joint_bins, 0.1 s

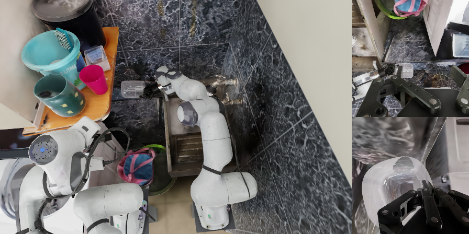R joints 3 67 18 -69 60 128 -124, 706 153 216, 1 87 -49, -100 1 0, 6. L joints 2 -89 9 -167 9 106 2, 243 275 586, 46 1 -89, -1 100 1, 88. Camera -83 -37 1313, 47 -3 -88, -9 -100 -1

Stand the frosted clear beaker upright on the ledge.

128 121 128 121 126 130 127 1 128 128 128 128 128 128 128 255
